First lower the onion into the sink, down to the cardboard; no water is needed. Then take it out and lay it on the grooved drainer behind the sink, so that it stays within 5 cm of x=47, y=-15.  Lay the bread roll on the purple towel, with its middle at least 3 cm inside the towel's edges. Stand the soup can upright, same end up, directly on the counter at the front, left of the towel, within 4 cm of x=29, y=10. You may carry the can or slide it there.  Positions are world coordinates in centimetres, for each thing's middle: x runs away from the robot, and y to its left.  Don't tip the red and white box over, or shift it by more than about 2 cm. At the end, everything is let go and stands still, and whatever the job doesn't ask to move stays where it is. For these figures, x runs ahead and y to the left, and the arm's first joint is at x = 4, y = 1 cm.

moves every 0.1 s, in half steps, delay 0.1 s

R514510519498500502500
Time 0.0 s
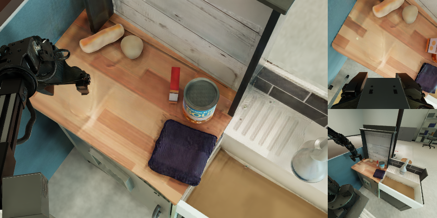C571 R460674320515598512401515499050

R526526536494500505500
R539534548493502507500
R543542550491506509500
R543542552493506509500
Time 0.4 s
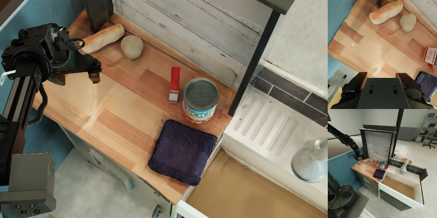C571 R465677327512599510401513494050

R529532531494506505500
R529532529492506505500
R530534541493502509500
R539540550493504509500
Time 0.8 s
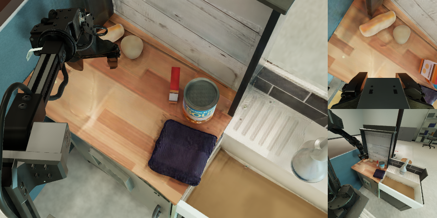C571 R472681336509599509401510494050

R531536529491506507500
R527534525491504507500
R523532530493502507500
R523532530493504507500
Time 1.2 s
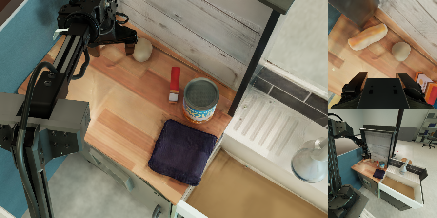C571 R478686345506600507401507493050

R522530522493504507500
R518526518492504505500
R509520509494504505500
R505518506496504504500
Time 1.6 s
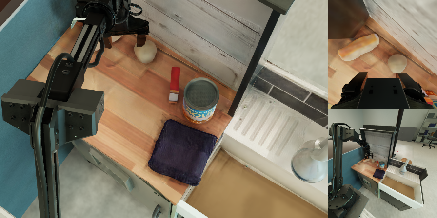C571 R482689350505600505400505493050

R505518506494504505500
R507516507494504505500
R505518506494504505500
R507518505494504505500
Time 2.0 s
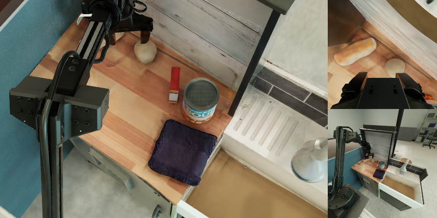C571 R484690353504600504400504493050

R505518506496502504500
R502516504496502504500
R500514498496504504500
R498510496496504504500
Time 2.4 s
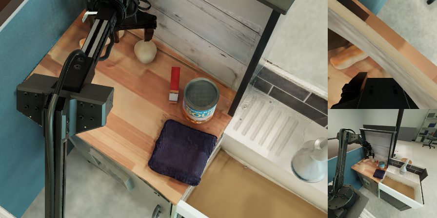C571 R485691354503600504400503492050

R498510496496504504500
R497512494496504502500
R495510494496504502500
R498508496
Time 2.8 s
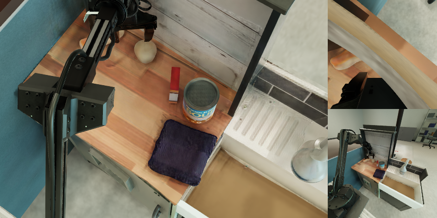C571 R485692354502600503400503493050

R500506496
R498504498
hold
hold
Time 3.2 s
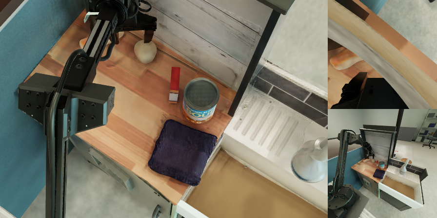C571 R485693354502600502400502493050

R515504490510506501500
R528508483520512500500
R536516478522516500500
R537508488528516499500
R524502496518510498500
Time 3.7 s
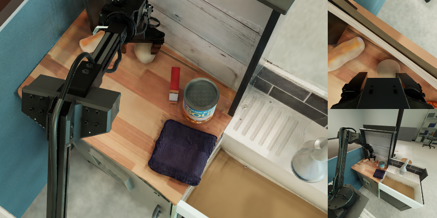C571 R489697351501599512400501502050

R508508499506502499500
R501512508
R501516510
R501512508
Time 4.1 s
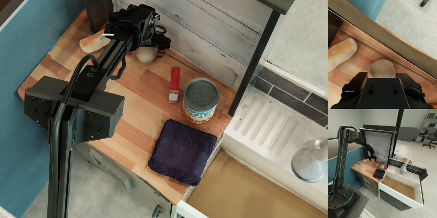C571 R492699350501599517400500505050

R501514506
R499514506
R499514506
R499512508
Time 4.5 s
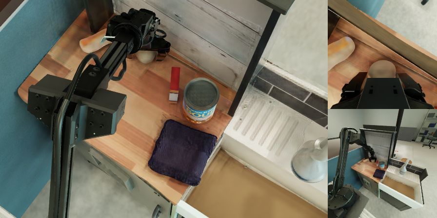C571 R491702350501599516400500505050

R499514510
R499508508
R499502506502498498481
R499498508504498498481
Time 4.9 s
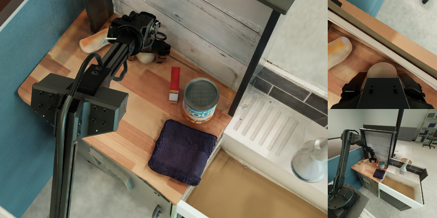C571 R492705350501599516400500505047

R499498506504498498487
R499496506504498498489
R499498506502498500489
R498498504502498500489
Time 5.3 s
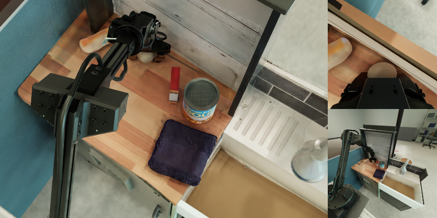C571 R492705350501599517400500505042

R498498504
hold
hold
hold
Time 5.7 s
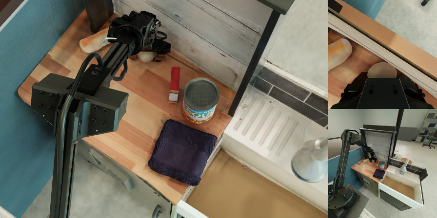C571 R492704351501598517400501505042

R501470494498500500490
R501440490
R502408482496502500490
R504382479
R518388458498500498490
R536402438496500496490
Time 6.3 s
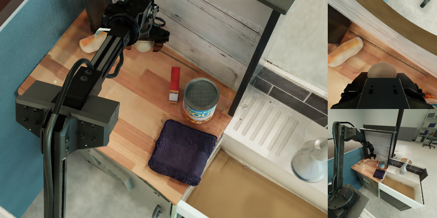C571 R491690349500599516400499504042

R549436431
R554462434498504498490
R550480433494504501490
R534486454
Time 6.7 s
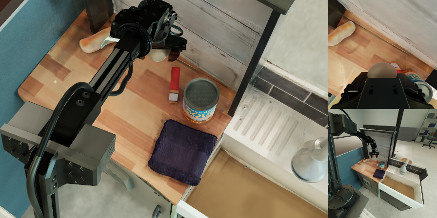C571 R499677336501599513400501503042

R534490454
R539494444496500500490
R546494433
R534494454498506500490
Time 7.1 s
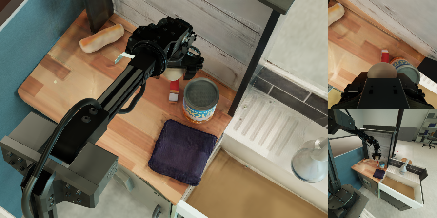C571 R506677327501599510400501502042

R534494454498506500490
R539494446
R546494435498504500490
R535494452498506500490
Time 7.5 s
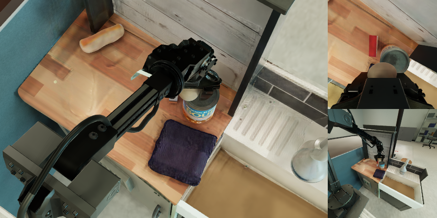C571 R513677317501600508400501502042

R532494455
R537496444496502500490
R544496435
R533496452498506500490
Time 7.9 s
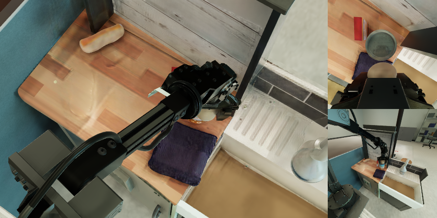C571 R520677308501600507400501502042

R531494453
R537496444496502500490
R544496433
R531496451
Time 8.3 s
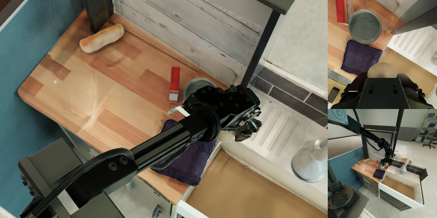C571 R526676300502600506400502502042

R527510453496504500490
R531522447494500503490
R538528438494502503490
R525522453496506502490
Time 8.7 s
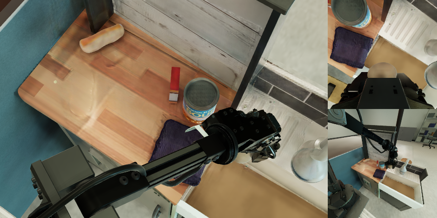C571 R533677290502600505400502502042

R517540468496506502490
R514558475496502500490
R509576473492500503490
R504552478494500505490
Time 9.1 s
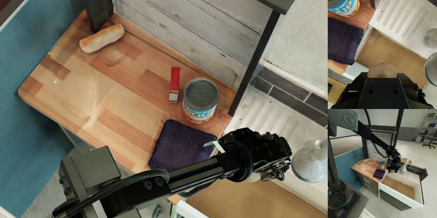C571 R538685285503600503400502505042

R501550486
R501564492
R495580492
R491556491494500505490
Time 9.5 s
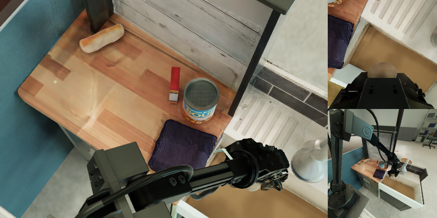C571 R540694283503600502400503504042

R491554493
R498564498
R496580496
R494556497
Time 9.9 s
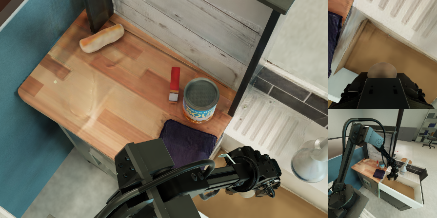C571 R539709281502600500400502504042

R492550497
R500550502
R498554500
R496540500
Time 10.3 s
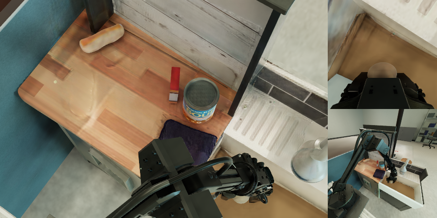C571 R539719281501600499400501505042

R496530502
R498526502
R498526502
R498516502
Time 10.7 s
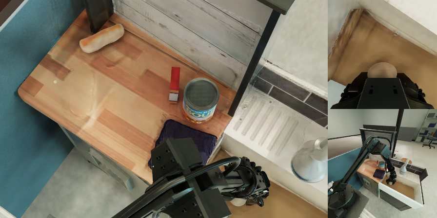C571 R538725280500600499400500505042

R498514504
R498514504
R498516504
R498518504
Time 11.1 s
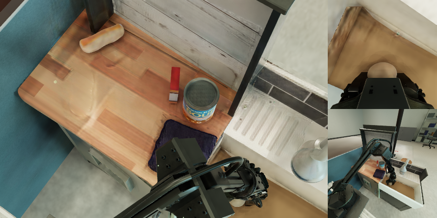C571 R538728280500600499400500505042

R498516504
R498510504
R498508502
R498508502
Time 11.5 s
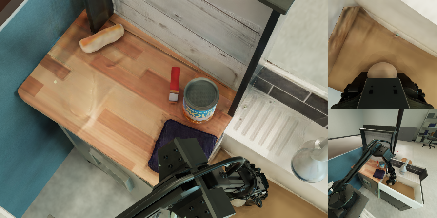C571 R539729281500600500400500505042

R496506502
R496506502
R496508502
R498506502
R498504502
R498504502
R498504502
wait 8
R498478502
R499450506
R495418511
R499388514
R508372517
R510374519
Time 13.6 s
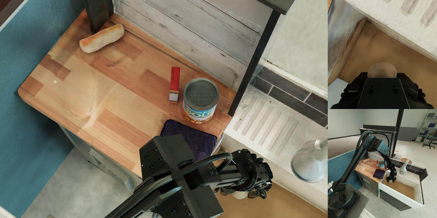C571 R539716283500600500400500505042

R518390538
R530404559
R537438569
R535464569
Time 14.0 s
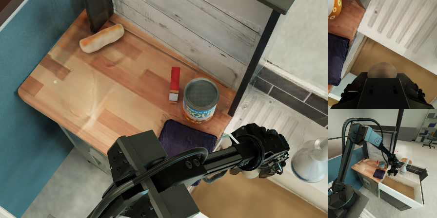C571 R542699292499600501400499505042

R532476561
R530496555
R529500553
R525502548
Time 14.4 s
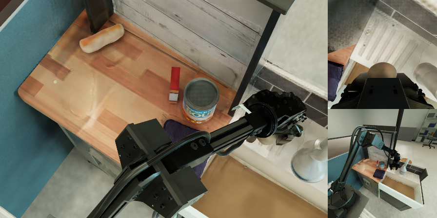C571 R548695304502600502400501505042

R515500525
R507508509
R507516505
R508516503
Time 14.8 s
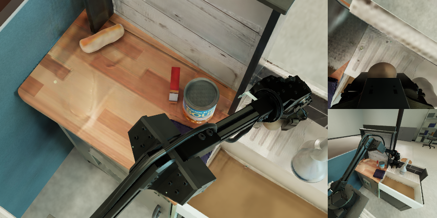C571 R552698312501600502400501504042

R504514504
R504508500
R504504496
R503502494
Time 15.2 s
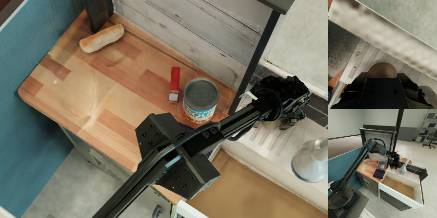C571 R552702313500600502400500504042

R503504494
R503504494
R503498494
R503494494498502498514
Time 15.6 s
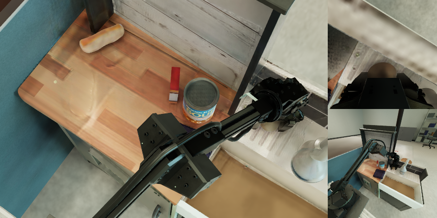C571 R552704313500600501400500504042

R503492494498502498508
R503494494498500498506
R503492494
R503490494
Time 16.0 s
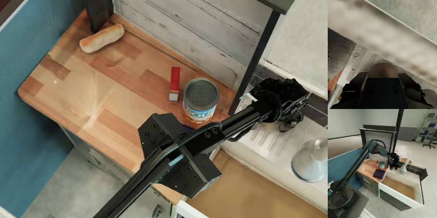C571 R552705313500600501400500504048

R503490494
R503490494
R504490496
R502492498
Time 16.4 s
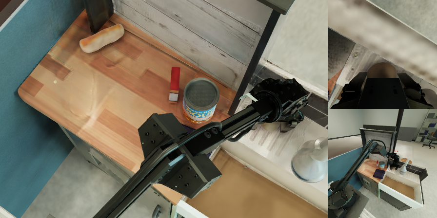C571 R552705313500600500400500504048

R500496498
R500496498
hold
R500470498500502500500
R502438500
R482434484500504500500
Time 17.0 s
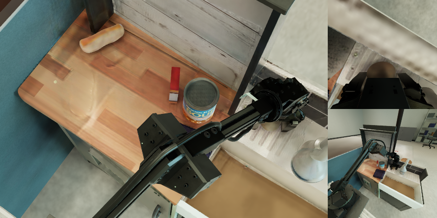C571 R553703313501600500400501504048

R461448468
R456460466
R453478469500502498500
R443490470
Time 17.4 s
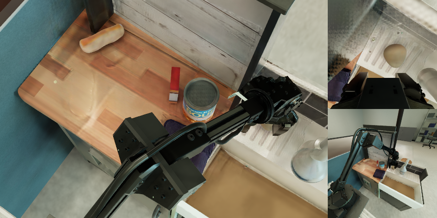C571 R545694307499600499400499506048

R434496466500502500500
R432496479
R427496495500502498500
R424500502
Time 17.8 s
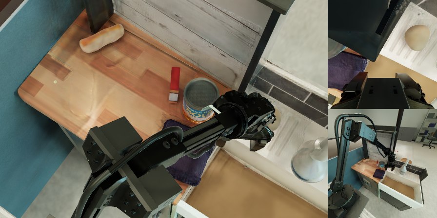C571 R533694301499600498400500510048

R450498505
R461498516
R464500522500500500500
R462500522
